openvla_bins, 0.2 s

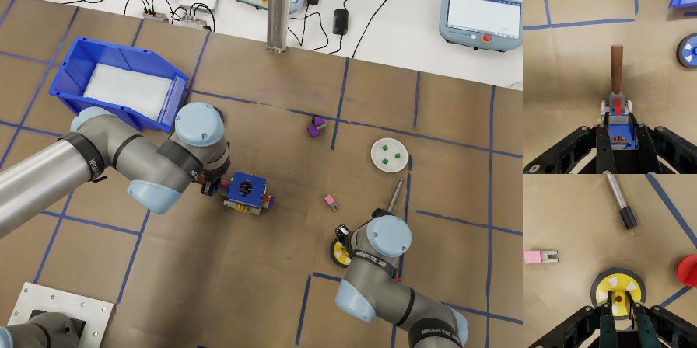R 235 206 915, 0 31 95, 61 75 -24, 22. L -104 9 850, 0 30 95, 28 -92 29, 31. Camera 972, 0 -31 -95

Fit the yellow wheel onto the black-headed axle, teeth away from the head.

128 128 128 129 128 128 1 128 128 128 128 128 128 92
